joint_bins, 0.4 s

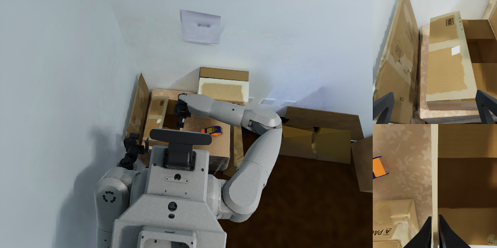R joints -70 -29 93 102 22 11 81, 476 28 227, 0 0 -100, 7 100 0, 8. L joints -53 3 10 -148 6 36 7, 296 254 281, 85 -6 -52, -7 -100 0, 89. Camera -34 -30 1402, 37 2 -93, 9 -100 1

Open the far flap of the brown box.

128 127 128 129 128 129 127 72 128 128 128 128 128 128 128 253
